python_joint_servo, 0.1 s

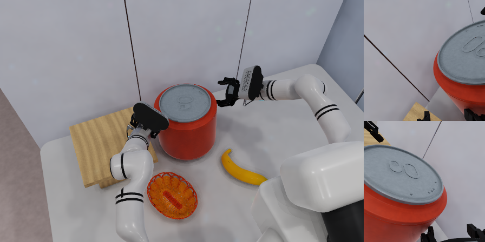R joints 47 124 -50 -58 -145 -55 98, 590 -126 174, 71 41 -58, 69 -56 45, 61. L joints -32 -111 91 71 145 42 -136, 572 139 168, 74 -32 -59, -63 -63 -45, 61. Camera -48 276 998, 56 -23 -80, -39 -92 0
right.servo_j([0.827, 2.163, -0.878, -1.019, -2.531, -0.953, 1.703])
right.gripper.move(0.061)
left.servo_j([-0.566, -1.931, 1.584, 1.239, 2.533, 0.730, -2.367])
left.gripper.move(0.061)

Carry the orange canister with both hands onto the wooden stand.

right.servo_j([0.840, 2.175, -0.876, -1.037, -2.496, -0.973, 1.707])
right.gripper.move(0.062)
left.servo_j([-0.578, -1.937, 1.580, 1.274, 2.500, 0.710, -2.364])
left.gripper.move(0.062)
